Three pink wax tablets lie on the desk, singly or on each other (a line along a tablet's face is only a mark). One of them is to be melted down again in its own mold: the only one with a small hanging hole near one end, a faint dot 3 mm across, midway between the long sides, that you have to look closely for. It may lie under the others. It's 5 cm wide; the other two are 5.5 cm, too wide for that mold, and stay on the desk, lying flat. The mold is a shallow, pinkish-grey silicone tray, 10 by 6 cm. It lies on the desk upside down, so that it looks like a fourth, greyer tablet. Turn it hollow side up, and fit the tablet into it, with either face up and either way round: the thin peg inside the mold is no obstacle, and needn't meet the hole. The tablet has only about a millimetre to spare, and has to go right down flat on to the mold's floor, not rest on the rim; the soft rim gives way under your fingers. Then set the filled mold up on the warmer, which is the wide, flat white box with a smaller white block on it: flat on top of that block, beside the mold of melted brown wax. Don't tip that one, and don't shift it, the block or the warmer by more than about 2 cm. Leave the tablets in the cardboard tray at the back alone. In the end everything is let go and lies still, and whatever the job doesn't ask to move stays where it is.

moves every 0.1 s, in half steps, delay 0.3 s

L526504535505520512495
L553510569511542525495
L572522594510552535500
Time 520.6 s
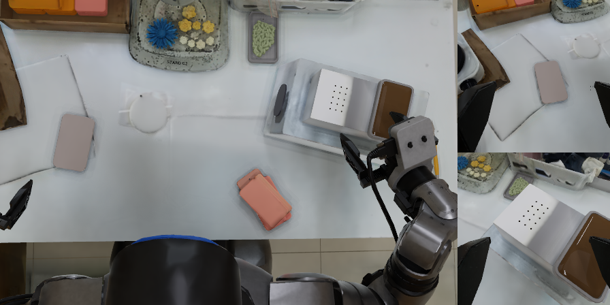C584 R569674268468560573592502539082e575668203 L436678251533559574592495462082e435676191

L578536594506552536500
L570560581497532530500
L561578569491516524500
L540594540483486513500
L521600519478468505500
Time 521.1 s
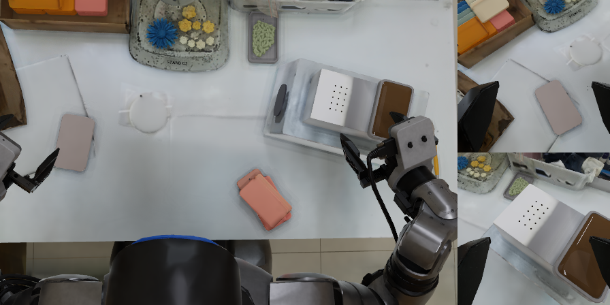C584 R569674268468560573592502539082e575668203 L447681267542561567577514438077e432677201

L504590494476454497500e536534502
L495574484478450495500
L487558475482452493500
L487550473484456491500
L483534479488462493500
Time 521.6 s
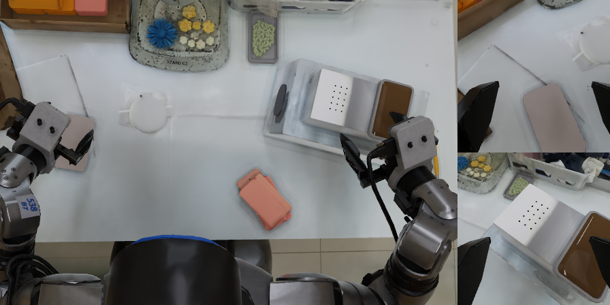C584 R569674268468560573592502539082e575668203 L453701273529572563586510450077e437682208

L487526483492468496500
L488514489496478498500
L492506494498488500500
L496498500
L500496502
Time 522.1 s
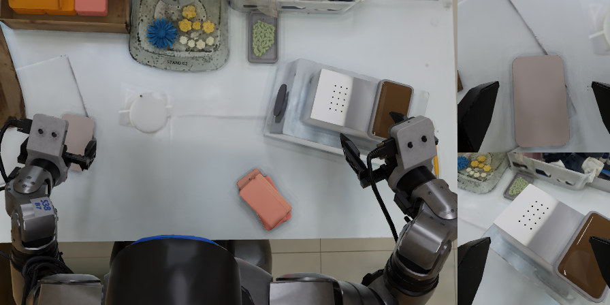C584 R569674268468560573592502539082e575668203 L451712267515579560598498479077e445687205

L502494504
L502494504
L502494504
L502494504
L502494504
L502496502
hold
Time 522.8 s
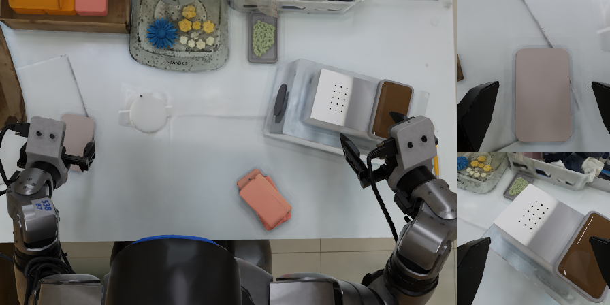C584 R569674268468560573592502539082e575668203 L450713267513580559598498481077e446688205

hold
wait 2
L500528502
L498556504498498500500
L498562506
L498548508
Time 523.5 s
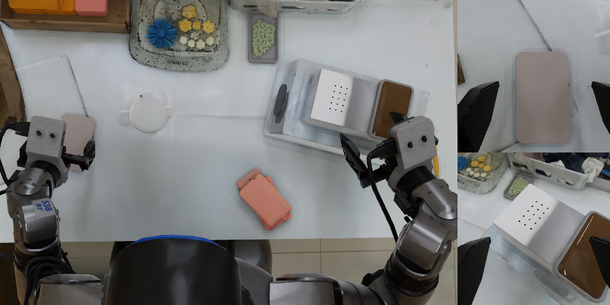C584 R569674268468560573592502539082e575668203 L450712267513579560598499481077e447688205

L498526504
L500512502
L500504500500500500473
L500502500500500500473
L500502500500500500484
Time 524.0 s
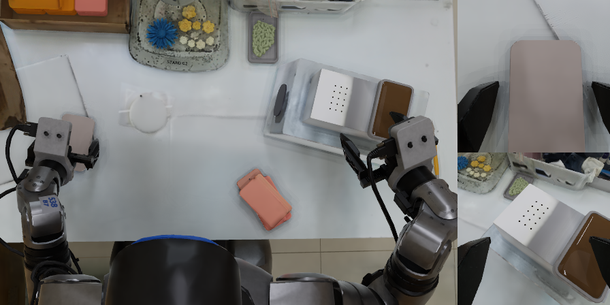C584 R569674268468560573592502539082e575668203 L450721268512579560598499482077e450689202

L500502500500500500491
L500502500500500500491
L500502500500500500491
L506478500502502496490
L510454500506504494490
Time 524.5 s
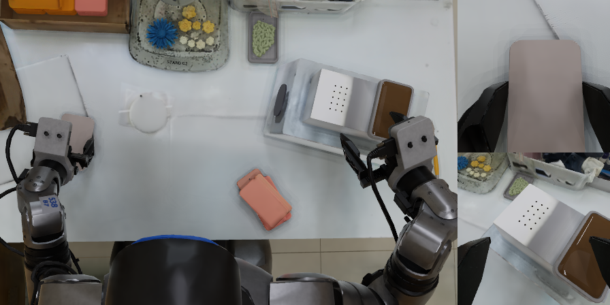C584 R569674268468560573592502539082e575668203 L450722268512579560598499481059e450689202

L528440503515512483490
L544440508525520473490
L560446509534530462490
L569444513542536454490
Re504492492 L571440513545536448490
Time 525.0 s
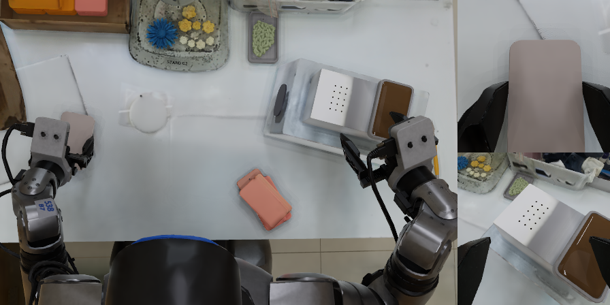C584 R569674268468560573592502539082e575667203 L452716268518576563597495478059e449689201

Re504490490 L570438509541536446490
R450496494497474514500 L568434505537534442490
R404490489495450526500 L564432501535534440490
R369494484492434538500 L560426499531534435490
R357496479490430542500 L556422497529534433490
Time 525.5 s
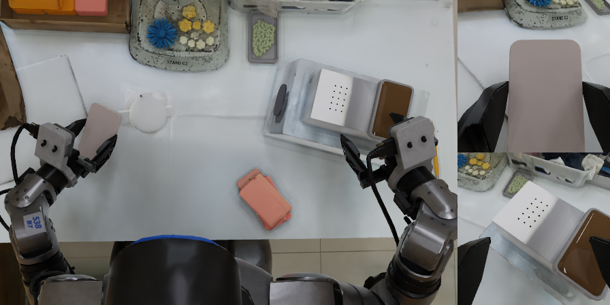C584 R568674267467561572592503540082e576667203 L466705270555544571583472452059e453689197

R349500481490434548500 L552418493523534431490
R345502480487438551500 L549418490519532431490
R343504482487444557500 L543418488515532435490
R343506484485450559500 L539420486513530435490
R348508489487458559500 L533424484511528440490
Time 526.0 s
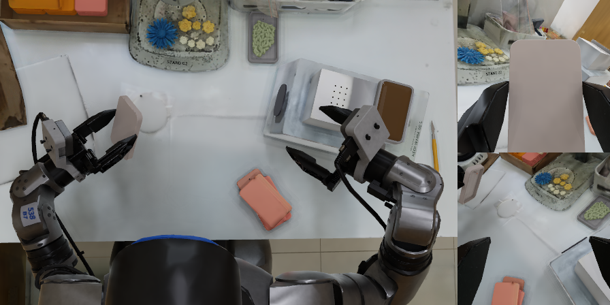C584 R541672266424546546561526575082e574670210 L478690270581497559551452429059e457691201

R354506491487466557500e421552524 L529428483509528444490
R380506496490476550500 L525438485506524454490
R398504499492482544500 L521446487504522460490
R430502499494488532500 L515462489503516472490
R452502498497494520500 L510470490505514480490
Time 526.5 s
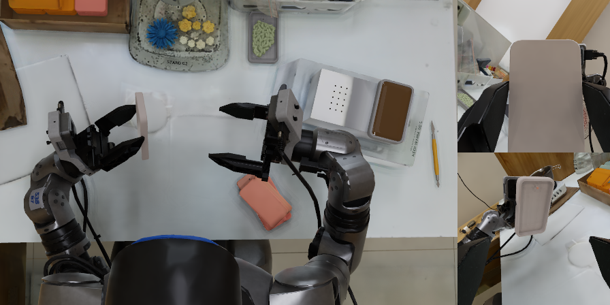C584 R509673264402508516518550585082e559682219 L485675268580458543515444418059e461693207

R474498497500496510500 L506480492505510488490
R484496495 L506486494504506492490
R492496496 L504488494502506494490
R492494494 L504490494502504494490
R492494494 L504490494502504494490
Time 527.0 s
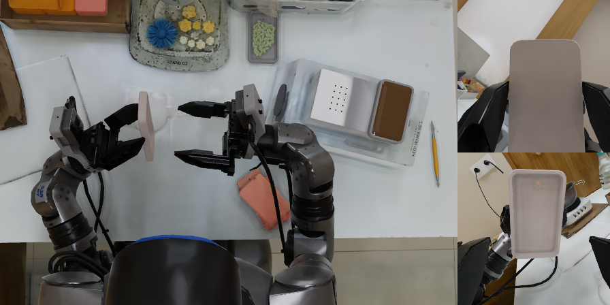C584 R498674265401491511504555583082e551685219 L487670268576447538501444417059e464693209

R492494494 L504490494504504496490
R494494494 L502492494
R494494496 L502494496
R496496498 L502494498
hold
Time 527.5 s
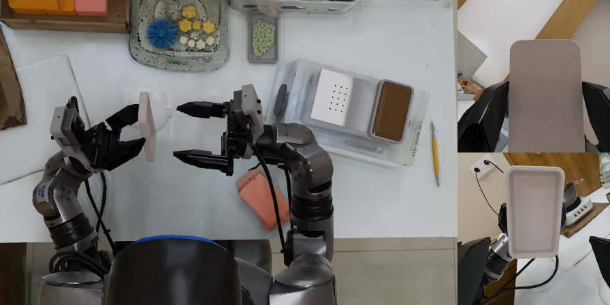C584 R497674265401491510503555583082e551685219 L487669267575445537499444417059e464693209

hold
hold
hold
R474500497500502504500
R446498493500506508500
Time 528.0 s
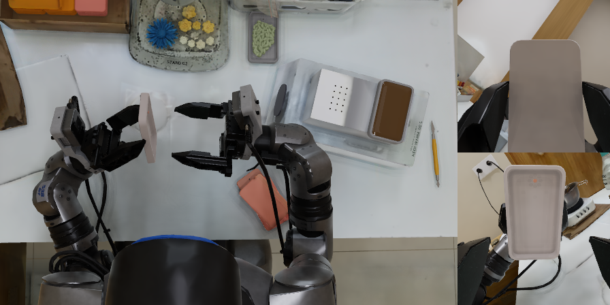C584 R496673264401490509502555583082e550686219 L487668267575444535498445416059e464693209

R442500493500506506500
R456506498
R478508499
R488506499
R496504500500500500468
R498504500500500500468
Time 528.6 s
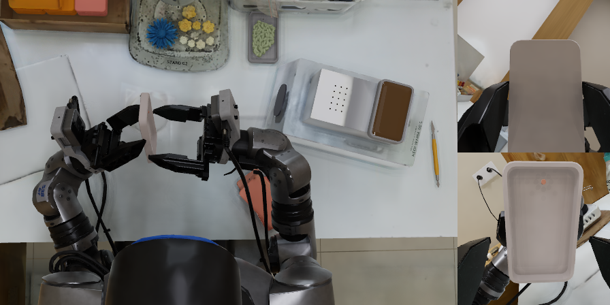C584 R487673263402486512502556583082e544687218 L487668267575444535498445417059e464693209

R500504500500500500479
R498504498500498498491
R500504498500498498491
R500504500500500498491
L498502500498500500517
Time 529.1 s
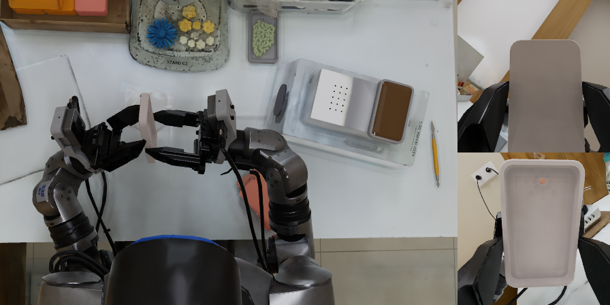C584 R487673264402486513503555583059e544687218 L487668267575444535498445416059e464693209

L498502500498500500517
L500500500500500500513
hold
hold
hold
hold
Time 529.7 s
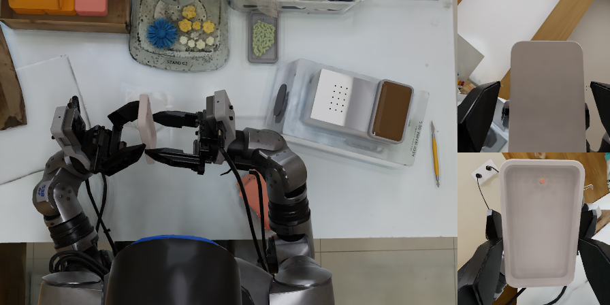C584 R487673263402486512502555583059e544687218 L487668267575445535498445417075e463693209

L474502497500498502500
L448504493500496506500
L437510479495490518500
L439514469491484528500
R491518488505490476490 L444514453490476546500e452480426
R481536475512480451490 L447514445489470558500e454470414
R474552467519470433490 L439514441487466565500
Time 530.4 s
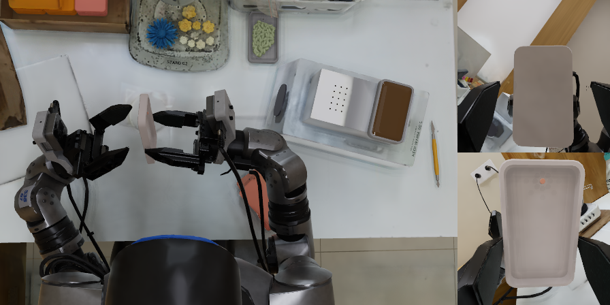C584 R487673263402486512503555583059e544687219 L480670265578451539505443418075e458692206

R476558467521470429490 L431512443487466567500
R481564469521470429490 L410512448487470567500
R487568471523470431490 L398512453485472563500
R493570476527468433490 L398510463487478553500
R497570480529466433490 L401510473490480546500
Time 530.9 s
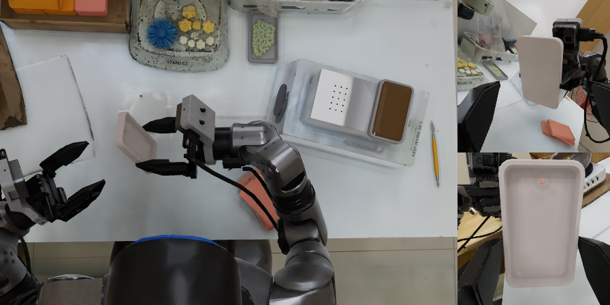C584 R483681258403523496506543590059e548683228 L467674253580492559546446429075e449685189

R503570484531464435490 L423506484493486530500
R509574488531466435490 L442504491493488518500
R514574493533466440490 L466502494496492510500
R516570497533466444490 L476502497498492506500e493480486
R516562501532468450490 L484502497498494504500e495480486
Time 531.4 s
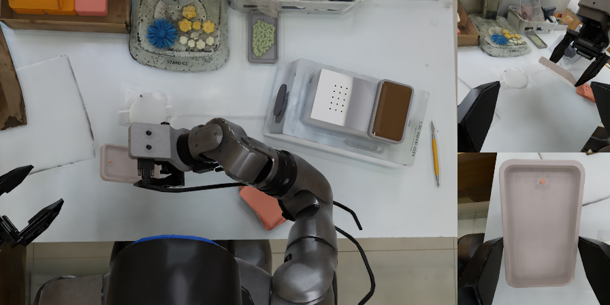C584 R481693252429568481494521598059e546674243 L451676246572521566568459439075e442675181

R516556505530470455490 L486500499
R514552509528476463490 L488500499
R512548511523480471490 L486500499
R505546512519486481490 L488500497
R503544518515490489490 L492500500
